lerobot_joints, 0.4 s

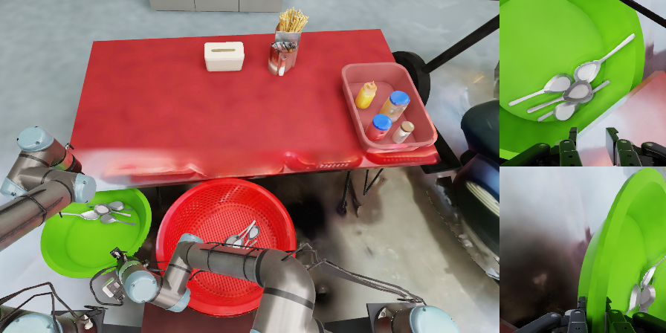R joints 161 -24 62 -167 -104 113, 249 409 -30, 43 50 -75, 57 49 66, 18. L joints 79 -82 123 -134 -90 23, 486 538 80, 5 -2 -100, 57 82 2, 34. Camera -2 -2 1078, 49 -4 -87, -2 -100 3
{"right_j1.pos": 160.6, "right_j2.pos": -23.9, "right_j3.pos": 61.7, "right_j4.pos": -167.0, "right_j5.pos": -103.7, "right_j6.pos": 112.8, "right_grip.pos": 21, "left_j1.pos": 78.8, "left_j2.pos": -82.2, "left_j3.pos": 122.8, "left_j4.pos": -133.9, "left_j5.pos": -90.4, "left_j6.pos": 23.5, "left_grip.pos": 39}

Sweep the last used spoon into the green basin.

{"right_j1.pos": 163.1, "right_j2.pos": -25.3, "right_j3.pos": 64.2, "right_j4.pos": -167.7, "right_j5.pos": -105.3, "right_j6.pos": 114.9, "right_grip.pos": 0, "left_j1.pos": 80.3, "left_j2.pos": -85.7, "left_j3.pos": 122.3, "left_j4.pos": -133.4, "left_j5.pos": -90.6, "left_j6.pos": 19.5, "left_grip.pos": 49}
